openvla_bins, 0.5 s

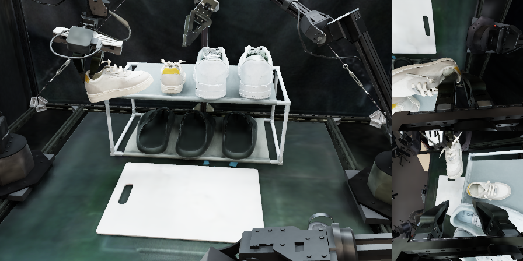R -24 -220 937, -50 87 8, -13 -17 98, 60. L -264 -124 906, -23 86 46, -97 -17 -16, 6. Camera 582, 1 -88 -48

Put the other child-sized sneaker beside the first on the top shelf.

128 128 128 128 128 128 255 137 111 132 124 65 93 0
